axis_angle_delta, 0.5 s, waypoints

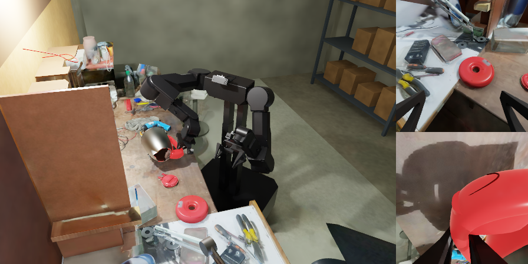R 450 -105 74, 11 -45 -88, 78 -51 36, 19. L 551 238 210, 88 -7 -46, -12 -99 -7, 99. Base. Camera 1466 720 1077, -68 -47 -56, -57 82 0

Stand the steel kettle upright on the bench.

right position: 2.7 -1.8 6.0; rotation: 0.94 -0.25 0.24 30.4; gripper: 0.0
left position: 0.0 0.0 0.0
base: 0.0 0.0 0.0
